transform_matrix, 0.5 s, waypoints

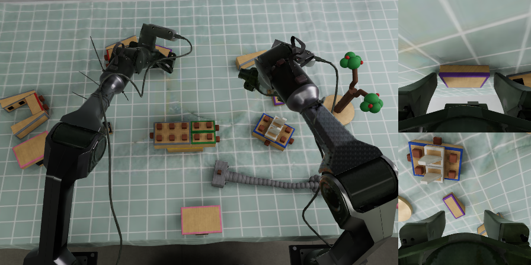R 407 -194 135, 29 -14 -95, 42 91 -1, 56. L 602 94 15, 59 -23 -77, 36 93 0, 89. Camera 3 -12 856, 38 -1 -93, -3 -100 0
right matrix: -0.862 0.419 0.285 0.407 0.395 0.908 -0.141 -0.194 -0.318 -0.009 -0.948 0.135; gripper: 0.056
left matrix: -0.721 0.356 0.594 0.602 0.275 0.935 -0.226 0.094 -0.636 0.000 -0.772 0.015; gripper: 0.089

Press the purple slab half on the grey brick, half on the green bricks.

right matrix: -0.862 0.419 0.285 0.408 0.395 0.908 -0.142 -0.194 -0.318 -0.009 -0.948 0.135; gripper: 0.057
left matrix: -0.719 0.361 0.594 0.603 0.274 0.933 -0.235 0.093 -0.639 -0.007 -0.769 0.014; gripper: 0.049
